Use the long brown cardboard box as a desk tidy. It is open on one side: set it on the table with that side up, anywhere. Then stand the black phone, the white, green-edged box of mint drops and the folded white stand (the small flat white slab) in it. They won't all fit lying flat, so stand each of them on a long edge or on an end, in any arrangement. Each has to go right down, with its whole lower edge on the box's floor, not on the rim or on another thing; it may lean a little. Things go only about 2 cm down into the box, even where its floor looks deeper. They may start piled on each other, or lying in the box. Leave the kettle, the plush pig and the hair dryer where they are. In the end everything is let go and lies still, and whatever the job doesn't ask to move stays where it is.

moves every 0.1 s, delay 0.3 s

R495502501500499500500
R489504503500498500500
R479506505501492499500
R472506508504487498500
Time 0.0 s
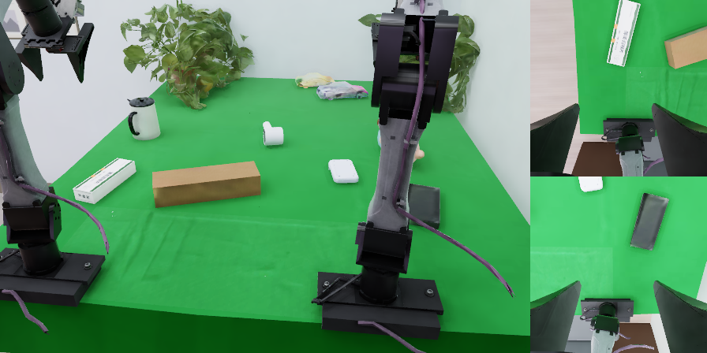C530 R566568462505589546599500489087 L389568482504590544599501489087

R467506507505482498500
R465505506506478497500
R463507507506475497500
R460508508505474497500
R471505504504481498500
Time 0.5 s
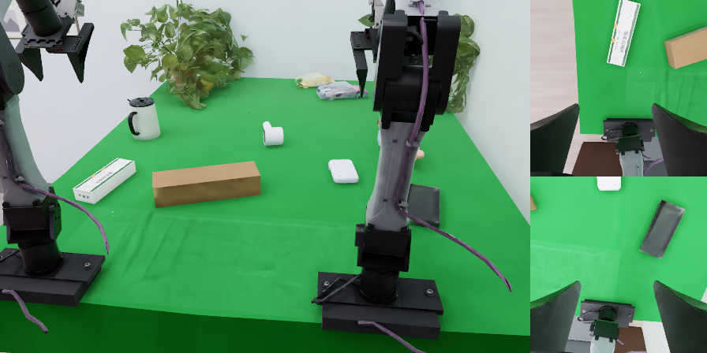C530 R556573465498588547600500503087 L389568482504590544599501489087

R470505505504481499500
R466505506505480499500
R467504506505481499500
R465506505504481499500
R463507507505480499500
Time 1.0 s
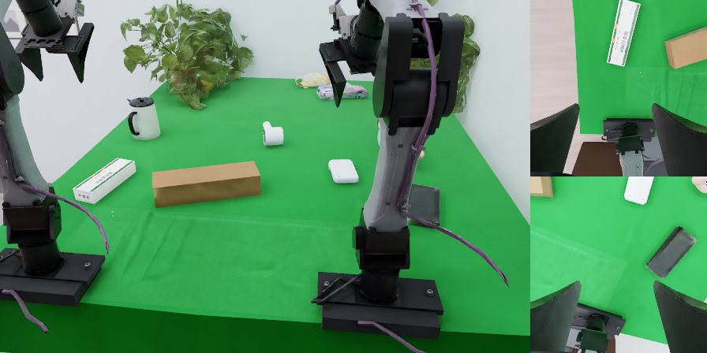C530 R543577468489587548595496530087 L389568482504590544599501489087

R465507506504482499500
R464509506504481499500
R461510508504481499500
R463512507502481499500
R462514508501481498500
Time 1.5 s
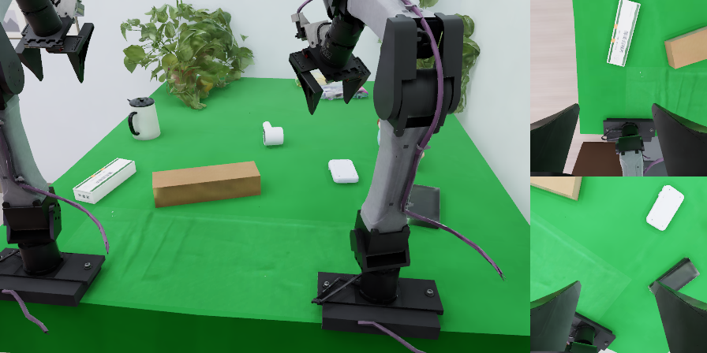C530 R529581471479585549585492551087 L389568482504590544599501489087

R460516509502480498500
R461515508502481499500
R461515507502480499500
R459515508502479498500
R461514507502480498500
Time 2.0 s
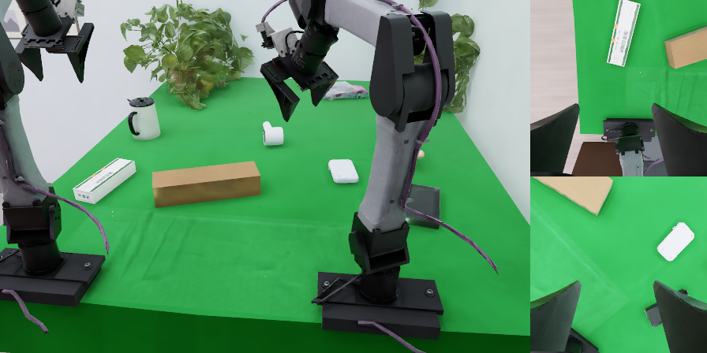C530 R512586475469583546569487571087 L389568482504590544599501489087

R460514508502480499500
R458511510504479500500
R460508509504480500500
R459506509505478500500
R456503512506477501500
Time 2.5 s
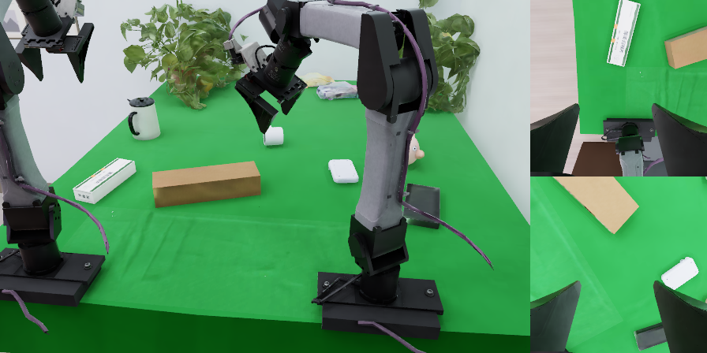C530 R500592477463584539553484584087 L389568482504590544599501489087

R460499512506480501500
R459502511506478501500
R456503511506476501500
R464500510506480502500
R463502509506478502500
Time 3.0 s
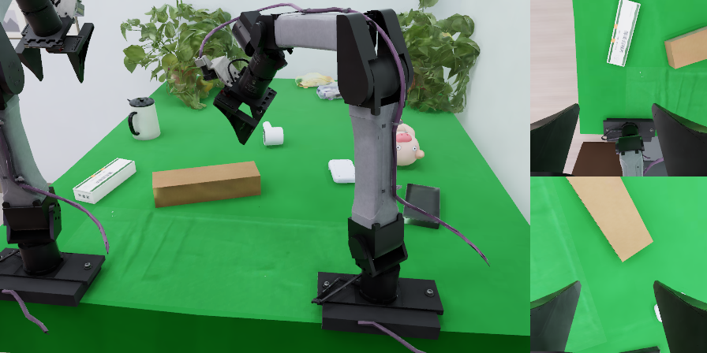C530 R486599480457585531531482593087 L389568482504590544599501489087

R461502510506475502500
R458504510506472501500
R459507507506470500500
R464513505505475501500
R468514505505480502500
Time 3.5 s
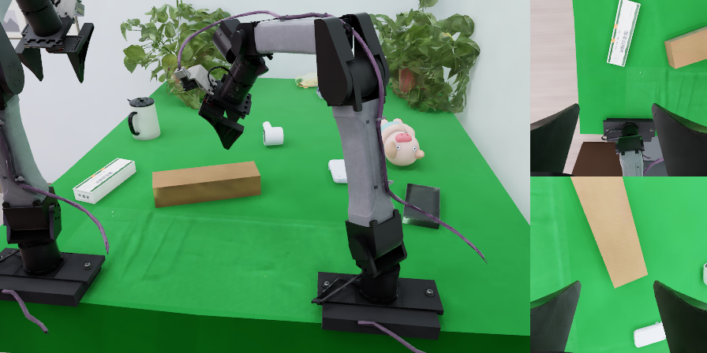C530 R474603484452584523506477597087 L389568482504590544599501489087

R473513505504486503500
R478511504503490503500
R484509503502493504500
R487509501501495503500
R491512498500496502500
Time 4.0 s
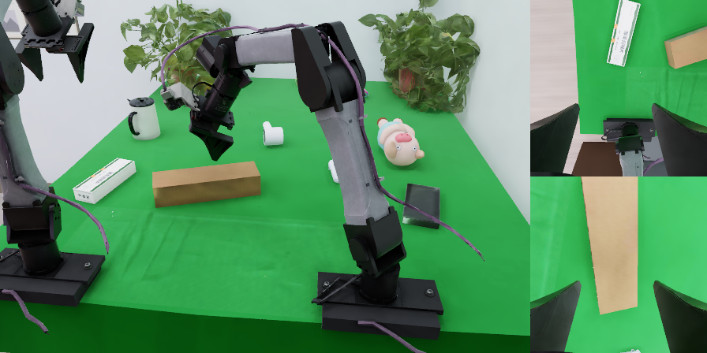C530 R465612485450585514483475595087 L389568482504590544599501489087

R493516496499496501500
R493516495498496501500
R493514495498497501500
R493515495498497501500
R493515495498497501500
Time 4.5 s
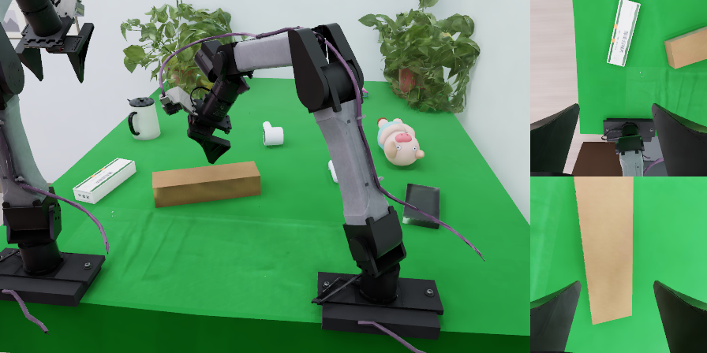C530 R462614487447584515481471594087 L389568482504590544599501489087

R493512495498497501500
R493509495498497501500
R493508495498497501500
R493507495498497501500
R493507495498497501500
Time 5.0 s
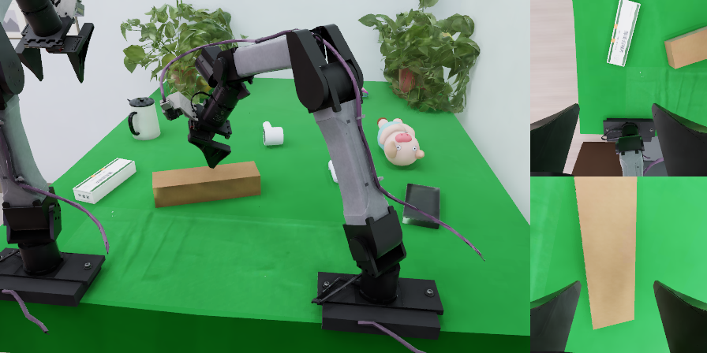C530 R462617487447584515481471594087 L389568482504590544599501489087

R493507495498497501500
R493507495498497501500
R493507495498497501500
R494506496499497501500
R496504498
R498501499
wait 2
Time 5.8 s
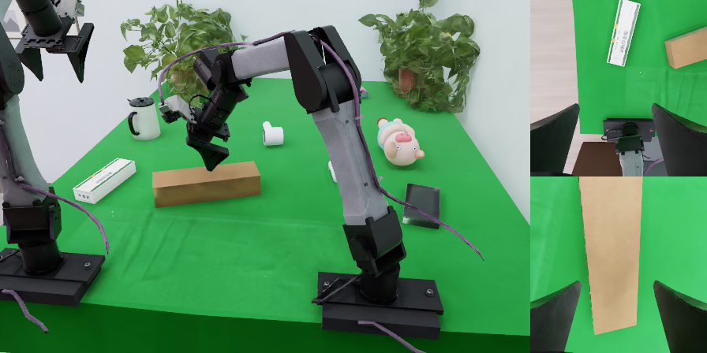C530 R461618486447584513479473594087 L389568482504590544599501489087

R498506500
R496511500
R495519499
R494524498
R496524499
R499521501
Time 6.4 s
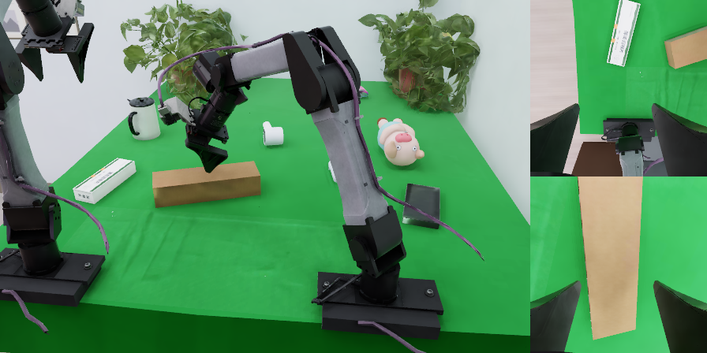C530 R460620486446583513479471593087 L389568482504590544599501489087

R500513505
R500507508
R500504510496502499500
R499500513493502499500
R496497514490502500500
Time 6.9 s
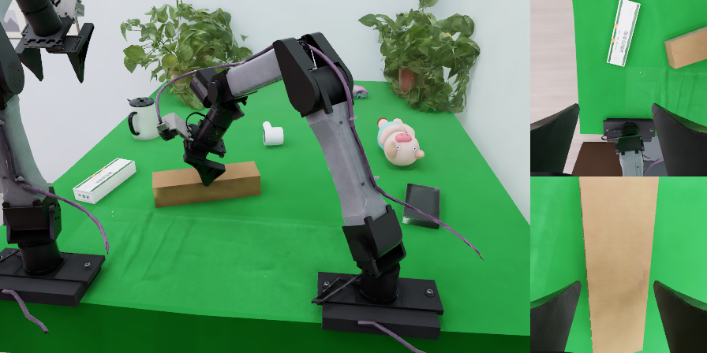C530 R458629486447584511477473594087 L389568482504590544599501489087

R496496515488502500500
R498499513488502500500
R499503511489502500500
R500507508490501500500
R501510506491501500500
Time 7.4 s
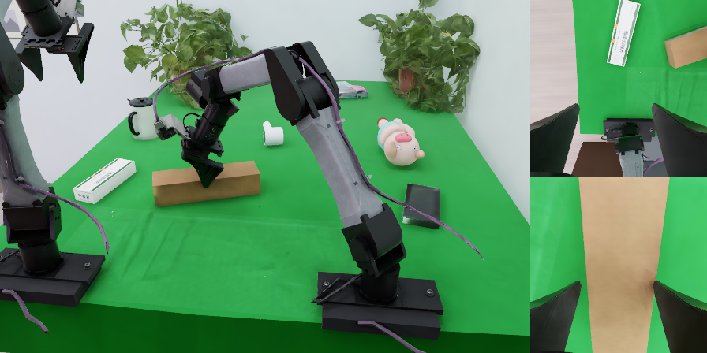C530 R457631488451587498476489597087 L389568482504590544599501489087

R501514503493501500500
R502516500495501500500
R503515498495501499500
R505516496494501498500
R505516496495501499500
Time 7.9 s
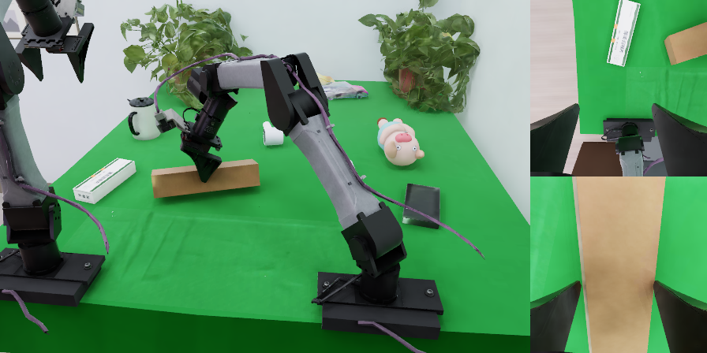C530 R456631491450587493477495597087 L389568482504590544599501489087

R504515497495501499500
R505516496494501498500
R505515495494501498500
R505515496495501498500
R505515496495501498500
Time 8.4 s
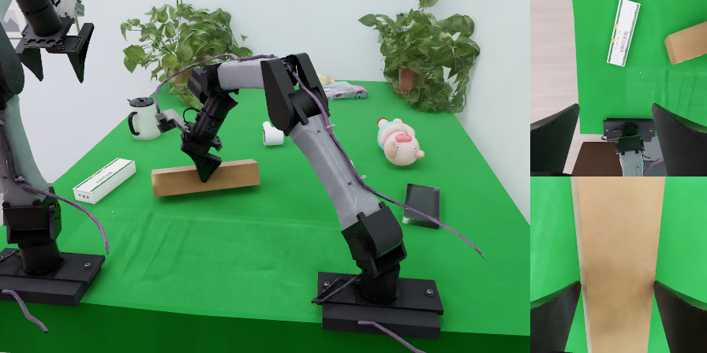C530 R456631491450586493477494597087 L389568482504590544599501489087

R505515495494501498500
R506515496494501498500
R506515496494501498500
R505514496495501498500
R504515496495501498500
R505515496495502498500
R506515496494502498500
R506515495494502498500
R506515496494501498500
R506515495494501498500
R505515495494501498500
R505515496495501498500
R505515496495501498500
R505515495494502498500
R506515495494502498500
R506515495494502498500
R506515495494501498500
R506515495494501498500
R505513495496501498500
R505511495497502498500
R506507495500502499500
R506502493503502499500
R506499493505502499500
R506496493505502498500
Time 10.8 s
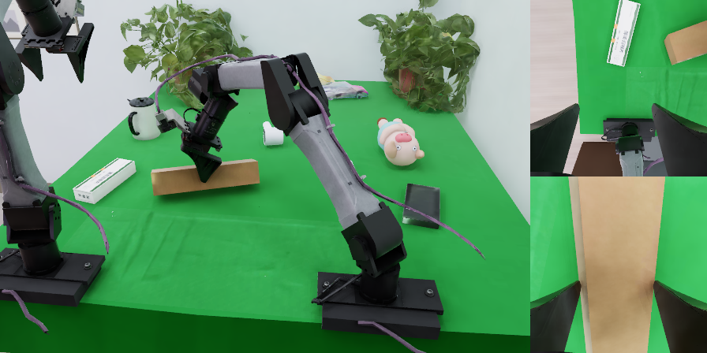C530 R456631492449586494477493597087 L389568482504590544599501489087

R506495493503502498500
R507495492501502498500
R507496492499502498500
R507496492499502498500
R507496493499502498500
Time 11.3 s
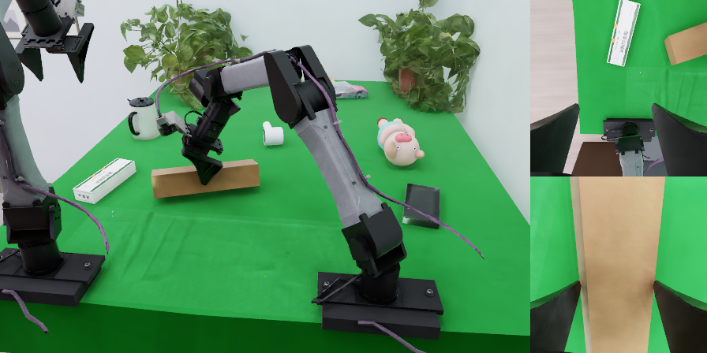C530 R456631490447585499477486596087 L389568482504590544599501489087

R507497494499502498500
R506497496499502498500
R506497497499502498500
R506498497498502498500
R505499497496502497500
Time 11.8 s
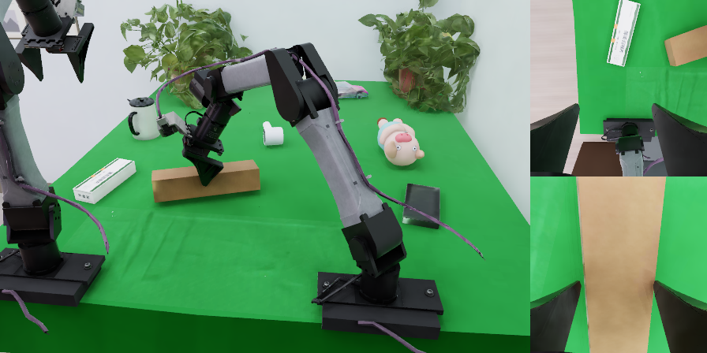C530 R457631489447585499476486596087 L389568482504590544599501489087

R505500498494502497500
R503502501493502497500
R501505505493503498500
R501507505493503499500
R501511503493502499500
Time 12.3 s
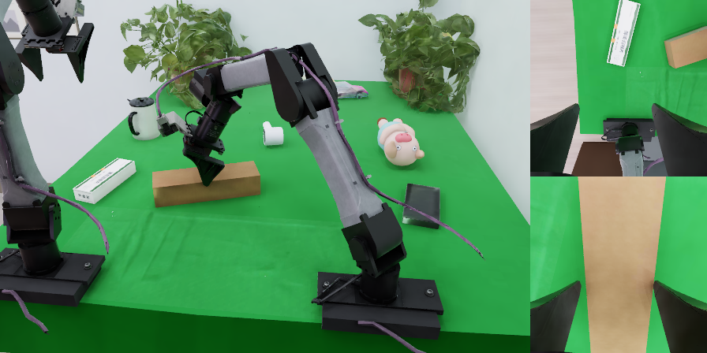C530 R458631487450586495476491597087 L389568482504590544599501489087

R501513501493502499500
R501516499494502500500
R502518498495502499500
R503518497494502499500
R505518496494502498500
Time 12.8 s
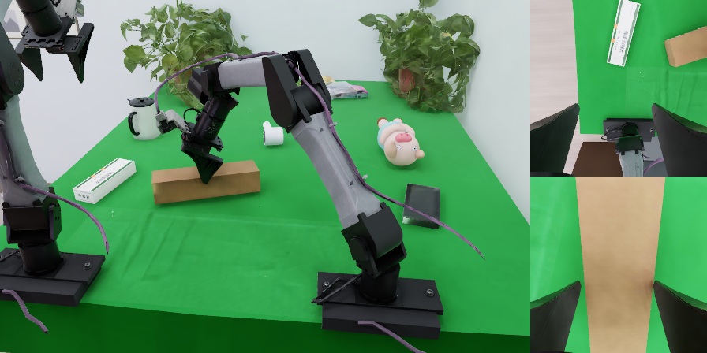C530 R457630489451587493476495597087 L389568482504590544599501489087

R505518495494502498500
R505518495494502498500
R505518496494502498500
R505518495494502498500
R505518495494502498500
R505518495494502498500
R505517495494502498500
R505518495494502498500
R505517494494502498500
R505517494494502497500
